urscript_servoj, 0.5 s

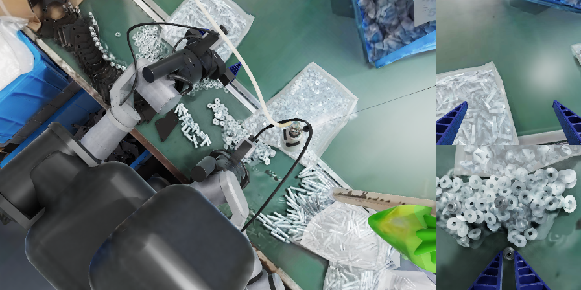R joints -16 -10 61 -110 9 93 -30, 239 6 10, 41 4 -91, 10 -100 0, 15. L joints 4 8 2 -120 13 54 96, 439 231 113, 81 -10 -58, -13 -99 -1, 103. Camera 184 7 1171, 5 6 -100, 69 -72 -1
servoj([-0.2872, -0.1720, 1.0652, -1.9177, 0.1559, 1.6303, -0.5251]) # right
rq_move(218) # right
servoj([0.0697, 0.1482, 0.0270, -2.0922, 0.2309, 0.9345, 1.6814]) # left
rq_move(0) # left

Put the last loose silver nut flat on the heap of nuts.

servoj([-0.3047, -0.1828, 1.0718, -1.9388, 0.1395, 1.6524, -0.5162]) # right
rq_move(255) # right
